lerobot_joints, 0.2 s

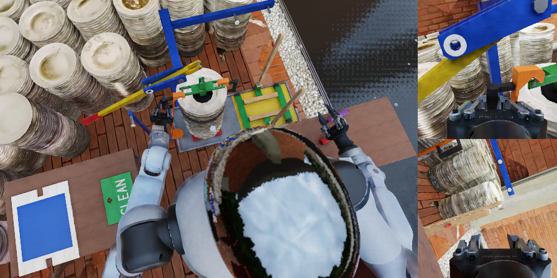R joints -134 69 68 114 -32 29 16, 232 -471 610, 97 0 -23, 21 -34 92, 48. L joints 77 -62 -11 -118 -14 24 -12, 477 134 552, 89 -23 -39, -31 -94 -16, 21. Camera 50 58 1474, 22 -6 -97, -28 -96 0
{"right_j1.pos": -133.9, "right_j2.pos": 69.3, "right_j3.pos": 67.6, "right_j4.pos": 113.7, "right_j5.pos": -32.3, "right_j6.pos": 29.5, "right_j7.pos": 15.5, "right_grip.pos": 46, "left_j1.pos": 77.2, "left_j2.pos": -61.6, "left_j3.pos": -10.8, "left_j4.pos": -118.4, "left_j5.pos": -14.4, "left_j6.pos": 23.9, "left_j7.pos": -12.0, "left_grip.pos": 21}

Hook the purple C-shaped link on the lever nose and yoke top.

{"right_j1.pos": -135.1, "right_j2.pos": 69.9, "right_j3.pos": 70.1, "right_j4.pos": 113.2, "right_j5.pos": -40.4, "right_j6.pos": 29.9, "right_j7.pos": 19.1, "right_grip.pos": 47, "left_j1.pos": 71.7, "left_j2.pos": -63.8, "left_j3.pos": -9.0, "left_j4.pos": -115.1, "left_j5.pos": -14.0, "left_j6.pos": 25.9, "left_j7.pos": -11.8, "left_grip.pos": 0}
